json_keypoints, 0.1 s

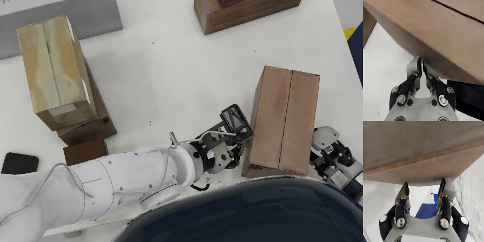R 334 -296 118, 90 41 -16, 26 -19 95, 70. L 377 -166 114, 19 -84 -50, -98 -21 -1, 0. Camera 189 22 1045, 27 -8 -96, -27 -96 0
{"right": {"points": [226.8, -345.7, 138.2, 322.7, -287.9, 76.0, 346.0, -304.8, 161.0]}, "left": {"points": [354.5, -64.6, 174.1, 367.0, -167.9, 113.5, 386.6, -163.8, 113.8]}}

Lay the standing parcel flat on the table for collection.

{"right": {"points": [218.9, -405.0, 127.7, 314.9, -348.1, 64.9, 338.0, -363.6, 150.1]}, "left": {"points": [344.4, -125.5, 165.2, 356.2, -229.6, 105.7, 375.8, -225.5, 105.9]}}
